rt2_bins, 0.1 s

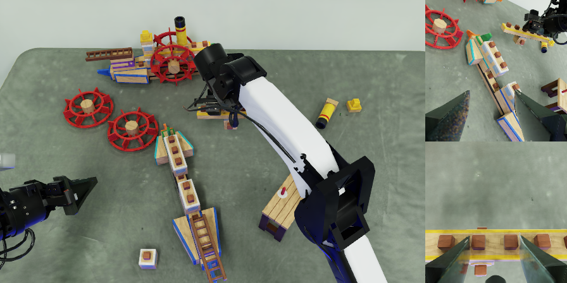R 531 -63 120, 53 -15 -84, -8 -99 13, 45. L 275 212 208, 69 -51 -51, -20 -81 54, 43. Camera 5 -8 708, 58 0 -81, 1 -100 0

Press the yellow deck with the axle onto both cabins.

0 124 130 130 128 134 142 255 128 128 128 128 128 128 129
